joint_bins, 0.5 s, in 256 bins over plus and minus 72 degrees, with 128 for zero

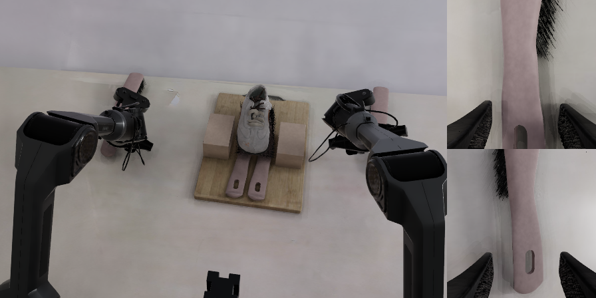R joints 15 130 -93 -46 51 41, 504 -292 64, 39 -47 -79, -7 -87 48, 53. L joints -10 124 -75 66 32 -57, 489 321 26, 49 42 -76, -1 -87 -49, 53. Camera -222 -38 885, 63 8 -77, 13 -99 0

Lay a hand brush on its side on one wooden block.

128 128 128 128 128 128 133 128 129 128 128 128 128 51
